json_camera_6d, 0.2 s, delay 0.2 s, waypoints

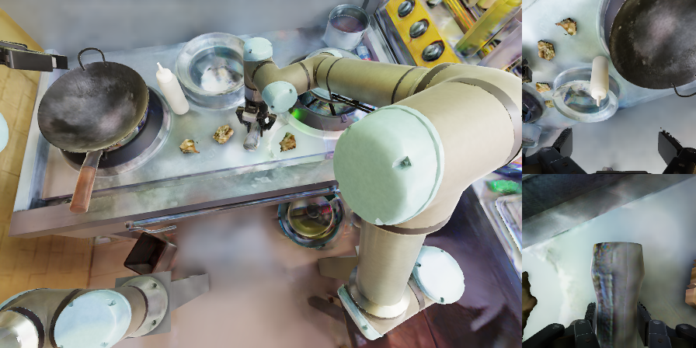R -20 -159 855, -5 50 86, -97 -24 9, 44. L -420 -230 455, 23 -33 92, -94 -32 12, 88. Camera 774, 0 -35 -94
{"right": {"position": [-0.020, -0.159, 0.855], "rotation": [-0.253, 0.831, -0.495, -0.966, -0.242, 0.087], "gripper": 0.044}, "left": {"position": [-0.420, -0.230, 0.455], "rotation": [-0.253, 0.888, 0.383, -0.941, -0.318, 0.116], "gripper": 0.088}}

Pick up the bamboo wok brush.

{"right": {"position": [-0.020, -0.156, 0.858], "rotation": [-0.254, 0.829, -0.499, -0.966, -0.243, 0.089], "gripper": 0.061}, "left": {"position": [-0.420, -0.230, 0.455], "rotation": [-0.249, 0.892, 0.377, -0.943, -0.312, 0.114], "gripper": 0.088}}
